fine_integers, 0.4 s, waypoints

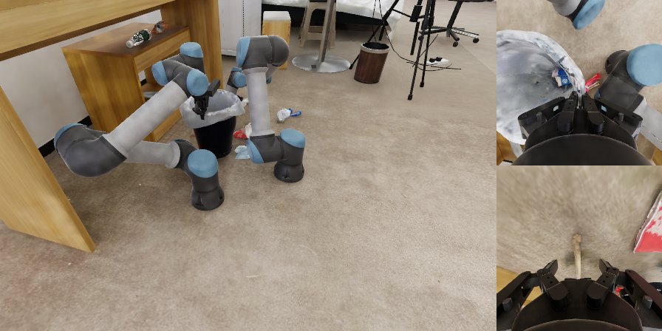R 588 -70 62, -13 48 -87, -96 -27 0, 85. L 184 141 315, 10 -9 -99, -76 64 -13, 7. Camera -853 399 885, 71 -32 -63, -41 -91 0
58814,-6982,6214,-22027,16703,5889,8477,18410,14066,31453,-12935,27946,-1859,679

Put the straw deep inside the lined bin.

58967,-6953,5985,-22037,16746,5916,4963,18411,14068,31444,-12936,27948,-1843,2
